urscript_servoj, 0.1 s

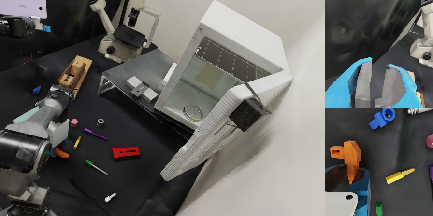R joints 32 77 -51 3 66 70, 190 -163 43, 4 4 -100, 100 7 4, 21. L joints -26 96 -90 62 67 48, 489 273 252, 77 50 -41, 61 -75 23, 20. Camera -174 -509 867, 74 13 -66, 47 -80 37
servoj([0.5544, 1.3508, -0.8916, 0.0473, 1.1546, 1.2205]) # right
rq_move(219) # right
servoj([-0.4612, 1.6829, -1.5736, 1.0757, 1.1618, 0.8399]) # left
rq_move(221) # left

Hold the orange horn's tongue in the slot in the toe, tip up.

servoj([0.5572, 1.2918, -0.9022, 0.0470, 1.1873, 1.2337]) # right
rq_move(245) # right
